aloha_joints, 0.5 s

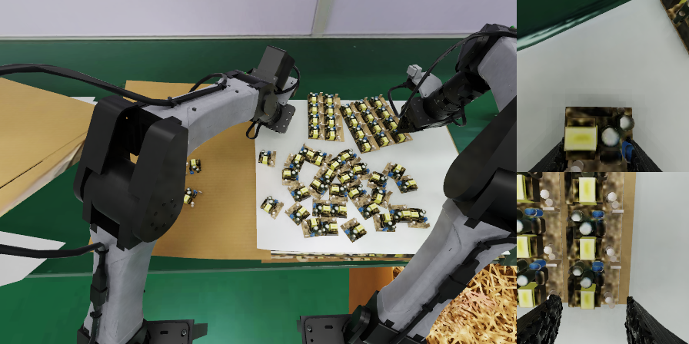R joints -27 125 112 -66 -8 -39, 430 -400 47, 23 4 -97, 22 -98 1, 44. L joints -31 129 103 -29 -1 -1, 490 -84 14, 49 -28 -83, -50 -87 0, 34. Camera 45 -18 523, 49 -2 -87, -3 -100 1
[-0.547, 2.256, 1.797, -0.506, -0.016, -0.023, 0.36, -0.476, 2.182, 1.952, -1.147, -0.146, -0.686, 0.47]

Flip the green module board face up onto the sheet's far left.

[-0.544, 2.238, 1.792, -0.526, -0.011, -0.022, 0.64, -0.472, 2.191, 1.920, -1.121, -0.152, -0.696, 0.46]
